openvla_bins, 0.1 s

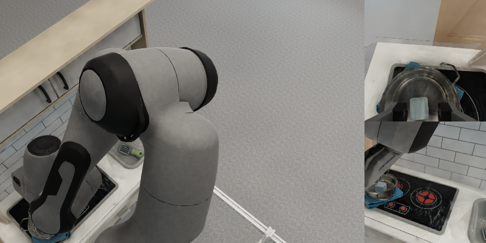R -378 256 917, -27 73 63, -79 -54 29, 31. Camera 1052, 0 -52 -86

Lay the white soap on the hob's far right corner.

128 128 128 128 128 128 106
